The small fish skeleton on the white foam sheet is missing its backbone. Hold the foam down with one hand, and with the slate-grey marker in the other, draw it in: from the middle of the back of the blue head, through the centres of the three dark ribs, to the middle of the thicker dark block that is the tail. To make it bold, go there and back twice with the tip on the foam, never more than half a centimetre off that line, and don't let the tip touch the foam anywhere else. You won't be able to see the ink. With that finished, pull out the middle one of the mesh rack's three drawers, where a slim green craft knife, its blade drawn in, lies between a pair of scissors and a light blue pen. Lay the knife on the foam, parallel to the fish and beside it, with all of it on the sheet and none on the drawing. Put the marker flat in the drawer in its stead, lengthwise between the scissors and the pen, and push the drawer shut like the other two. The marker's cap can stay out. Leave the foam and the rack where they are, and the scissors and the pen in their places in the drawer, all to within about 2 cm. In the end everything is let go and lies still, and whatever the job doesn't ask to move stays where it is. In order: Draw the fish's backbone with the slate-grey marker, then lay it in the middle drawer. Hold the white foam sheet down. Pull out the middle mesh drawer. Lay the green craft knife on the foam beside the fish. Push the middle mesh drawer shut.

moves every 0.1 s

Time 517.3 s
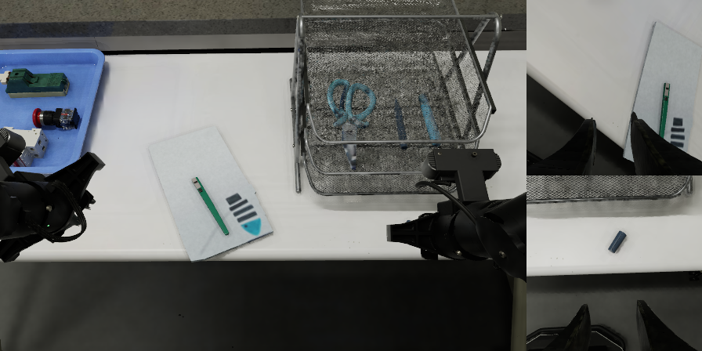C555 R554645328499589546600502498027 L438638334507585552569459559025

done
